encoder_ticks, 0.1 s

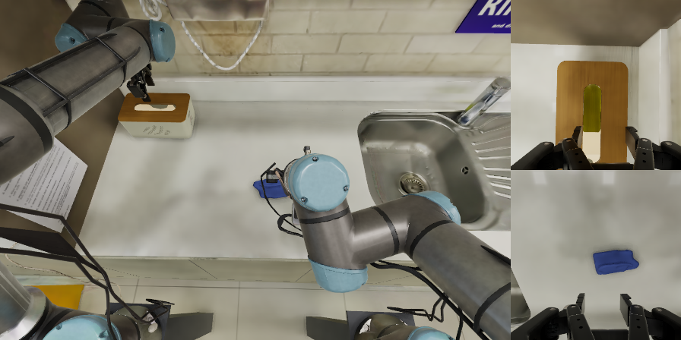R joints 108 -105 139 -150 -99 17, 373 -85 173, 47 -1 -88, 1 100 0, 50. L joints 82 -64 84 -112 -88 -279, 672 356 153, 3 3 -100, 100 2 3, 60. Camera 80 -9 755, 47 3 -88, 3 -100 -2
3281,855,3627,336,921,2240,50,2986,1321,3008,777,1047,-1123,60

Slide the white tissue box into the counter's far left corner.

3281,855,3627,336,921,2240,50,2986,1317,3008,780,1046,-1122,60
